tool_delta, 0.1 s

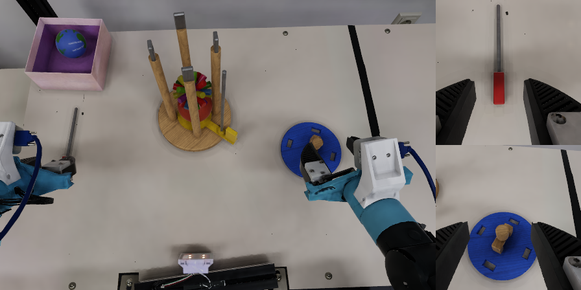R 207 516 177, -14 56 82, 99 0 17, 67. L -310 555 158, 3 83 56, 100 -3 -1, 49. Camera 622, 1 94 33, 100 -1 0

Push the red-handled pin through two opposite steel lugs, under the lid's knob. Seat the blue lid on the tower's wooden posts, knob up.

R502502501499502499501 L495499501500499500499
